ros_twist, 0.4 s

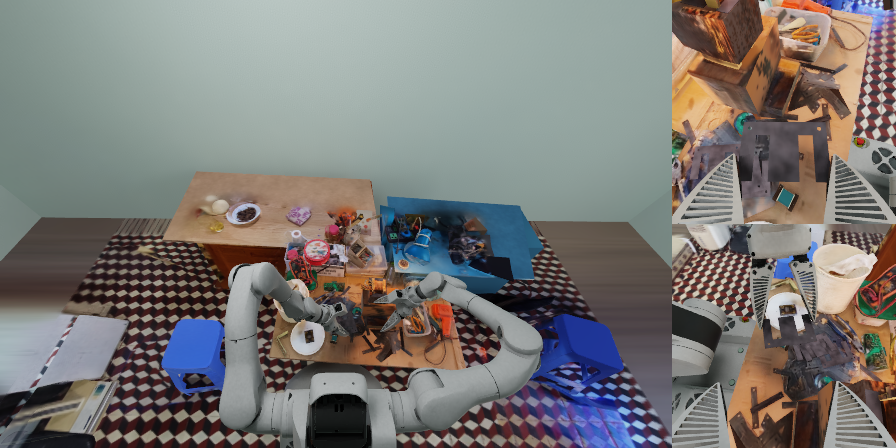R 386 -206 282, -7 57 -82, 99 11 -1, 118. L 383 -44 201, 15 -48 -87, -96 -27 -2, 99. Camera -69 18 1460, 65 -2 -76, -1 -100 2

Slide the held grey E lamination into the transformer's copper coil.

right_twist: {linear: {x: 0.001, y: 0.110, z: -0.015}, angular: {x: 0.01, y: 0.00, z: -0.05}}
right_gripper: {position: 0.120}
left_twist: {linear: {x: -0.025, y: -0.010, z: 0.060}, angular: {x: 0.01, y: 0.03, z: -0.38}}
left_gripper: {position: 0.096}
